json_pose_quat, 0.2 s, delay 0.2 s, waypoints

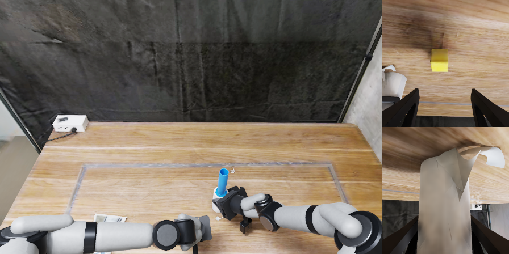R 510 -135 63, 62 51 -60, -63 77 0, 49. L 383 -30 90, 43 5 -90, -11 99 0, 57. Camera 12 -22 903, 71 -1 -70, -2 -100 0
{"right": {"position": [0.510, -0.135, 0.063], "rotation": [0.420, -0.302, 0.843, 0.150], "gripper": 0.049}, "left": {"position": [0.383, -0.030, 0.090], "rotation": [0.222, -0.055, 0.974, 0.011], "gripper": 0.057}}

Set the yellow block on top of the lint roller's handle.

{"right": {"position": [0.509, -0.136, 0.055], "rotation": [0.414, -0.302, 0.846, 0.150], "gripper": 0.037}, "left": {"rotation": [0.226, -0.053, 0.973, 0.005], "gripper": 0.058}}
